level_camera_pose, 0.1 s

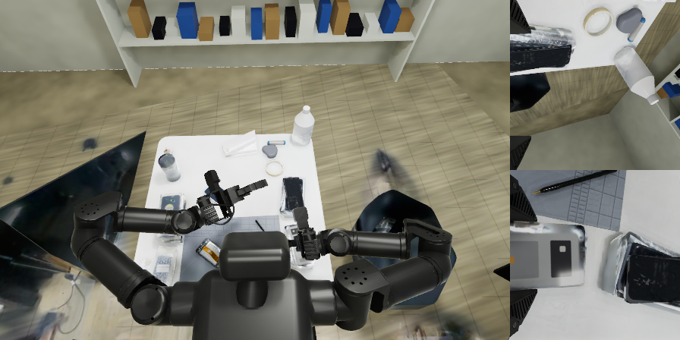R 157 1177 441, -7 92 37, 98 0 19, 79. L 6 986 587, 71 44 55, 59 -79 -14, 108. Camera 1227, -1 83 56, 100 2 0
R539794360493592537598500519079 L502747397571544555559421486108

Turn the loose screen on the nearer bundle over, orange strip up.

R539795360493592537598500519095 L502747397571544555559421487107
